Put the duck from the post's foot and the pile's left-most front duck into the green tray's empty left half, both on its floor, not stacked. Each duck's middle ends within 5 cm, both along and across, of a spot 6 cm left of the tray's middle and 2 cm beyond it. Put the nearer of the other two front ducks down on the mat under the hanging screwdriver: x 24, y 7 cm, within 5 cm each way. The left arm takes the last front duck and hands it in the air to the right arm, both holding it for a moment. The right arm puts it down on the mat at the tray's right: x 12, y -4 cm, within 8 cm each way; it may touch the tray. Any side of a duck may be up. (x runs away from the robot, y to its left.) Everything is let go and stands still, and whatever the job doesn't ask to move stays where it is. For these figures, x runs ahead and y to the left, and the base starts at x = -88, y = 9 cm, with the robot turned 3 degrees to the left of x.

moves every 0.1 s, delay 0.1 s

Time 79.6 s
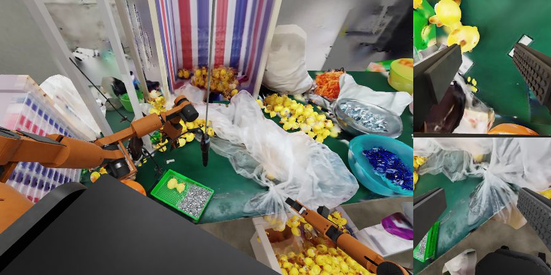C548 R578672328485568572578553466072e565648203 L446695416468594510572531438055e420621352 E529548

L495499528508483503500
L496500520506488502500
L498499513504492501500
L499499506502496500500
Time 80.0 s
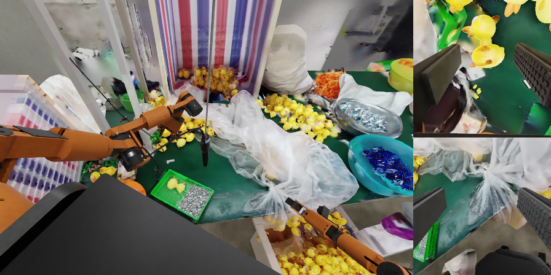C548 R578672328485568572578553466072e565648203 L443695427461591511583540461056e429615356 E529548

hold
hold
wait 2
L498504501501498500500
L497508501502497500500
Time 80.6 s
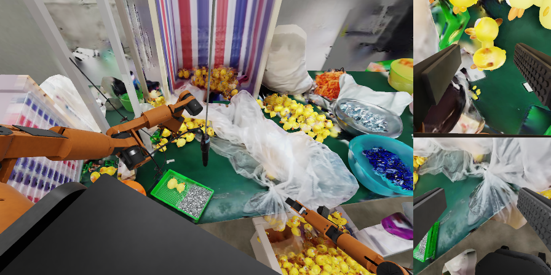C548 R578672328485568572578553466072e565648203 L443695428461591511584540464056e430614356 E529548

L493516501503496499500
L490523501505494498500
L490523501503497499500
L491521502
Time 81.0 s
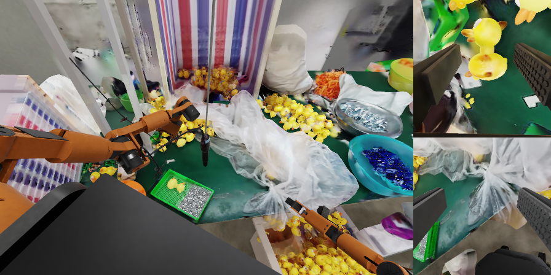C548 R578672328485568572578553466072e565648203 L440703428462591514587541472056e428616355 E529548

L494515503
L496511502
L498505501500499500460
L499501500500499500460
